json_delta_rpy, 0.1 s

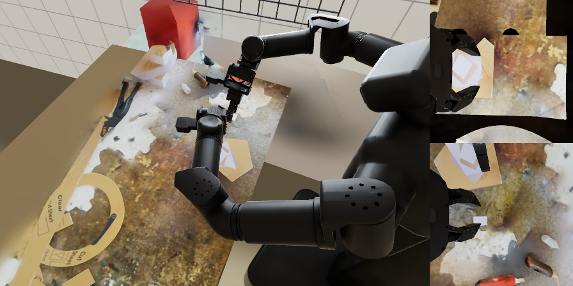R 536 -120 35, 9 5 -99, 30 -95 -2, 53. L 493 76 17, -1 0 -100, 51 -86 0, 93. Camera 106 524 942, 36 -44 -82, -78 -63 0

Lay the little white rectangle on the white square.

{"right": {"position": {"x": 0.3, "y": -0.9, "z": -7.2}, "rotation": {"roll": 0.2, "pitch": 0.3, "yaw": 2.2}, "grip": 0.46}, "left": {"position": {"x": -0.2, "y": -2.4, "z": -5.3}, "rotation": {"roll": 0.4, "pitch": -0.2, "yaw": -0.9}, "grip": 0.72}}
